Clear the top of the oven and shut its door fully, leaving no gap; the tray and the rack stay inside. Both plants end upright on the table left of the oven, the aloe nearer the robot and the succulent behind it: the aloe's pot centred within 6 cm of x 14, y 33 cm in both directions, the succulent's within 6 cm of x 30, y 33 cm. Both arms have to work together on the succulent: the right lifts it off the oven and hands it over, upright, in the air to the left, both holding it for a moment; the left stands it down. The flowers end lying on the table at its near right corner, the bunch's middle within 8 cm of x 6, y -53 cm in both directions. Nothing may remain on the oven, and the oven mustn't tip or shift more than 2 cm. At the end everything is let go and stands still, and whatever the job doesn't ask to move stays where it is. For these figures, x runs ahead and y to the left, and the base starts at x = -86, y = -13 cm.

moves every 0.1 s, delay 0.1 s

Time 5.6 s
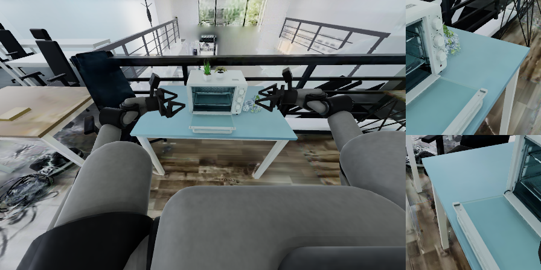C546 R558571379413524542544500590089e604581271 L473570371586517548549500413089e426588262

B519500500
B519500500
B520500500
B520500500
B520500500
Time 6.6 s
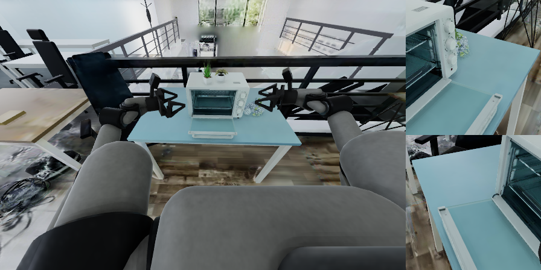C547 R561571377413524543544500590089e606581269 L476570370586517547548500412089e428588261

B519500500
B520500500
B520500500
B520500500
B520500500
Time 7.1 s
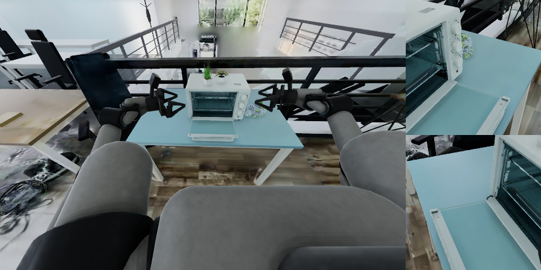C547 R562572378413524543544500590089e607582270 L477571371586517548548500412089e429589262

B519500500
B519500500
B519500500
B520500500
B520500500
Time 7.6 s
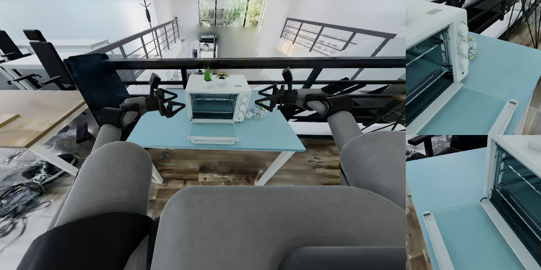C547 R564571374414524544545500589089e607581265 L478569367587517546547500412089e430588259

B520500500
B520500500
B520500500
B520500500
B520500500
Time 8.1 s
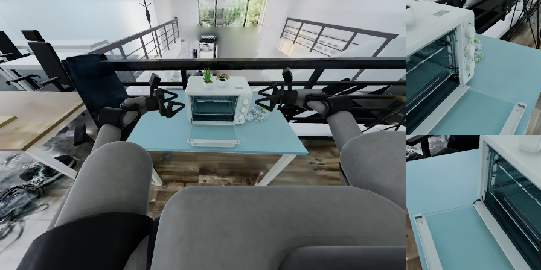C547 R562572377413524543544500590089e607582269 L477571370586517548548500412089e429589261

B519500500
B519500500
B519500500
B519500500
B520500500
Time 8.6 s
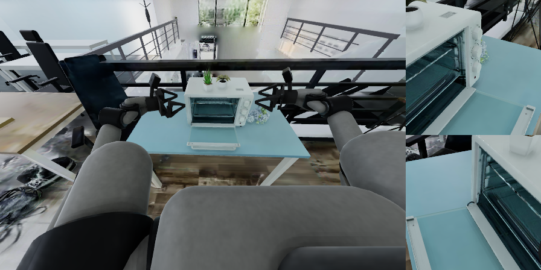C547 R561572380413524543545500589089e605583271 L475571373587517547548500412089e427589264

B520500500
B520500500
B520500500
B520500500
B520500500
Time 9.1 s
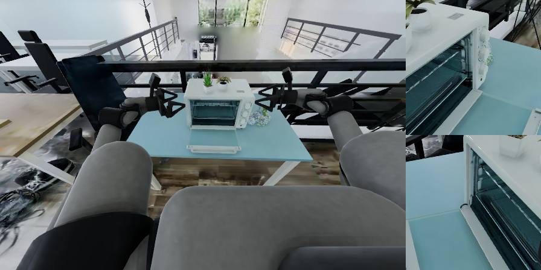C546 R559565378413524542544500590089e604575270 L473564370586517548549500413089e427582261

B520500500
B519500500
B519500500
B519500500
B520500500
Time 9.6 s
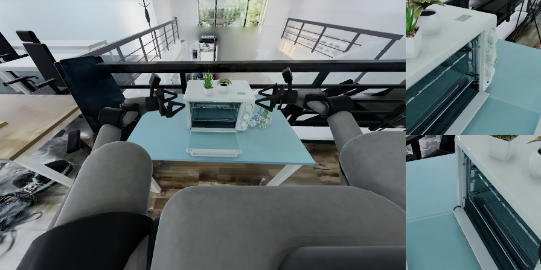C547 R560572376413524543545500590089e604582267 L474571369587517547548500412089e427589261

B520500500
B520500500
B520500500
B519500500
B519500500
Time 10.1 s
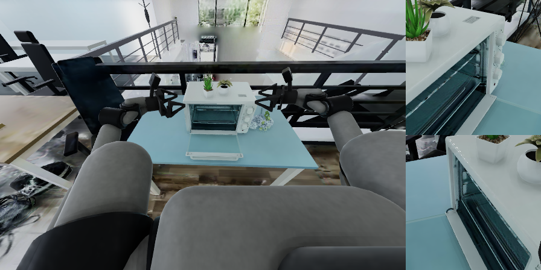C547 R561572375413524543545500589089e605582267 L476571368587517547548500412089e428589260

B519500500
B520500500
B520500500
B520500500
B520500500
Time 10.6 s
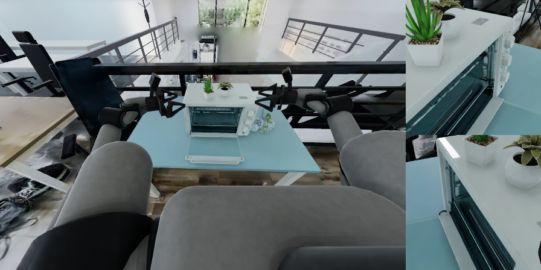C547 R562567381413524543544500590089e606578273 L476566374586517547548500412089e429584265

B520500500
B520500500
B519500500
B519500500
B519500500
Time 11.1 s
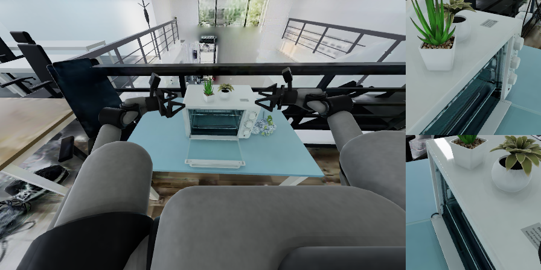C547 R560570373413524542544500590089e605581265 L475569365586517548549500413089e428587256

B519500500
B520500500
B520500500
B520500500
B520500500
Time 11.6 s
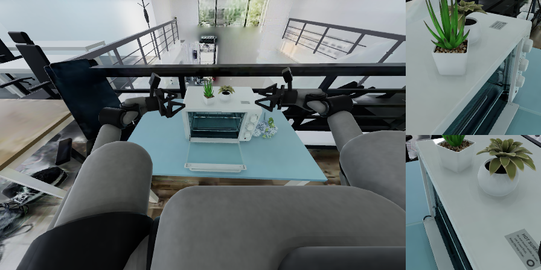C547 R564570376413524543545500590089e608580267 L478569369587517547548500412089e430587260

B520500500
B520500500
B519500500
B519500500
B514500500
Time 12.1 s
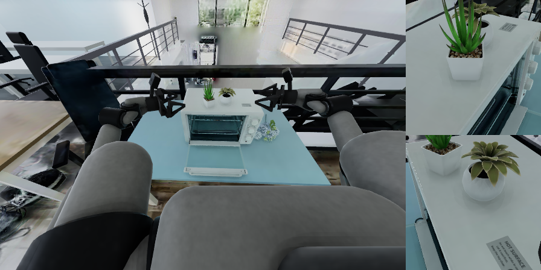C546 R559571379413524543544500590089e604581270 L474570371586517548548500412089e426588262

B510500500
B505500500
hold
hold
hold
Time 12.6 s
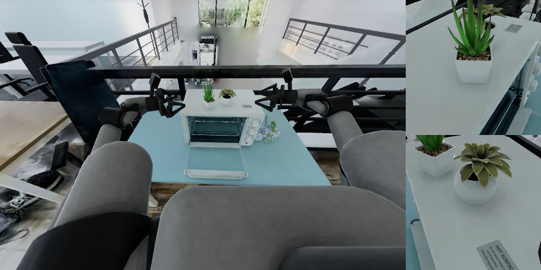C547 R561572376413524543544500590089e605582268 L476570369587517547548500412089e428589261

R489508507500498499500 L509508506499500501500
R480515513500496499500 L518514510499501502500
R478515515499496499500 L520514511
R490504511 L509504508
R492501509501499499500 L507503507500500500500
R490505508501498499500 L509505507
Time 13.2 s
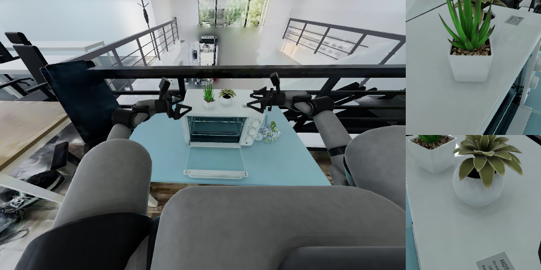C547 R554577381412526539540501591089e603581273 L482576372587519546547499412089e429588263

R488508507 L511505507
R491505506500498499500 L508503506501500501500
R494502506 L506502505
R494501505 L505501505
R494502504501498499500 L505502505
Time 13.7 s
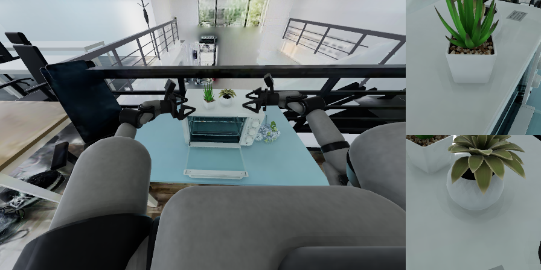C547 R550580384411527537538501592089e601580276 L486579374587521545546499411089e430588266

R494504504 L505502504
R495503505 L505501504
R495501503 L504500503500500500500
R497500501 L502499502
L501499502
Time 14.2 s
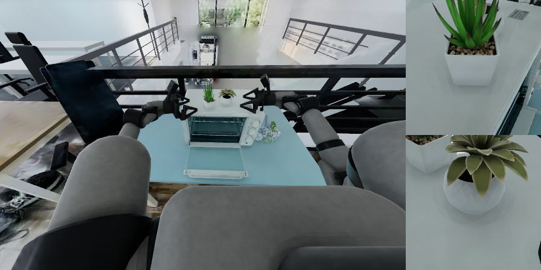C547 R548582385410527535537500593089e600580278 L488580375587521545546499411089e431588267

hold
hold
hold
hold
hold
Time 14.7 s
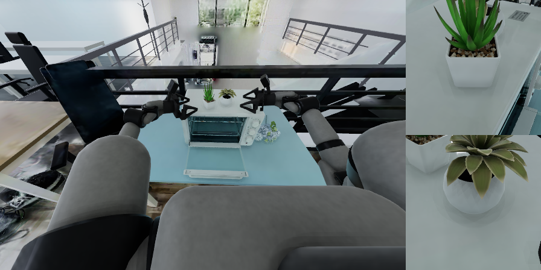C547 R548582385411527535537500593089e600580278 L488580376587521545546500411089e431588268

hold
L513502507
L526504514
L530502514
L527499516
L528500517
L523500512
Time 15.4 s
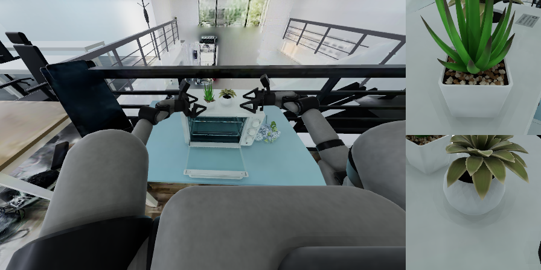C547 R548582385411527535537500593089e600580278 L500583382587521545546499411089e436588274

L518497510501500500495
L515498511501500500495
L513498506501501499490
L504497502501500499490
L499499501500499500490
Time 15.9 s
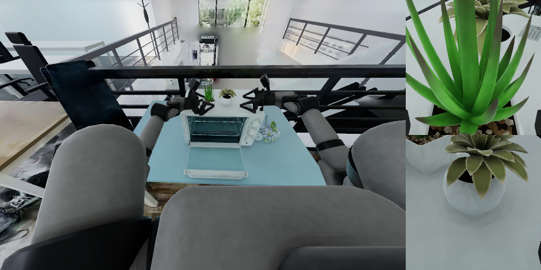C547 R548582385411527535537500593089e600580278 L509583386587521544546499411078e441588280

L499500500500500500490
L499499500500500500490
L499499500500500500490
L499499500500500500490
L499500500500500500490
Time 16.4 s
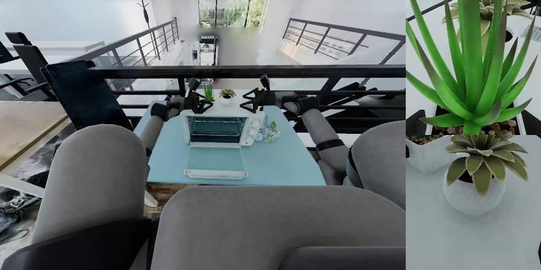C547 R548582385411527535537500593089e600580278 L508583387587521545546499411057e441588280

L499500500500500500490
L499500500500500500490
L499500500500500500495
L500500500500500500495
L500490500500500500495
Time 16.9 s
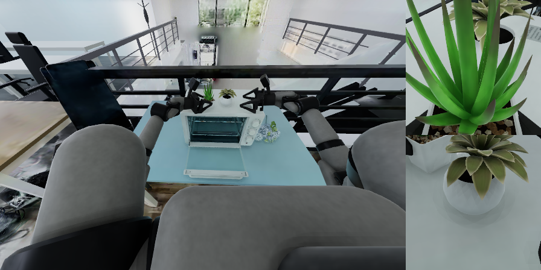C547 R548582385411527535537500593089e600580278 L508583387587521545546499411050e441588280

L500480500500500500505
L501472500
L502469500
L500482500
L500492500
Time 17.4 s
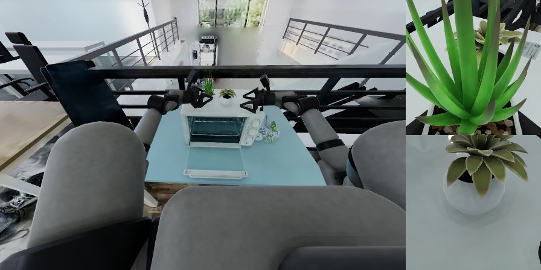C547 R548582385411527535537500593089e600580278 L508574387587521545546499411050e440586282

hold
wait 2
L486501498500498500500
L471501497500496500500
L460503497500495501500
L477505496
